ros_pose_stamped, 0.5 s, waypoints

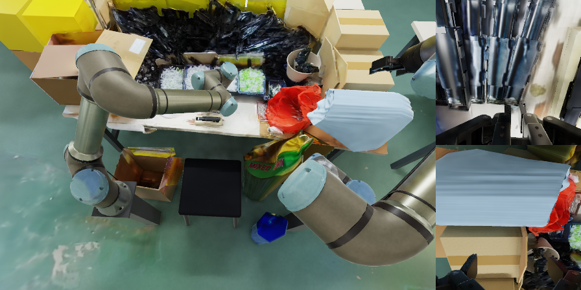R 378 -529 424, 48 3 -88, -1 100 3, 88. L 496 117 15, 0 41 -91, -100 0 0, 12. Camera -189 0 972, 44 3 -90, 5 -100 -1
right_pose: {position: {x: 0.3782, y: -0.5290, z: 0.4238}, orientation: {x: -0.001, y: 0.969, z: 0.014, w: 0.246}}
right_gripper: {position: 0.0876}
left_pose: {position: {x: 0.4963, y: 0.1167, z: 0.0151}, orientation: {x: -0.693, y: 0.690, z: 0.149, w: 0.149}}
left_gripper: {position: 0.0120}

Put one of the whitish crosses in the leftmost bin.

left_pose: {position: {x: 0.5311, y: 0.1636, z: 0.0719}, orientation: {x: -0.761, y: 0.621, z: 0.103, w: 0.158}}
left_gripper: {position: 0.0002}
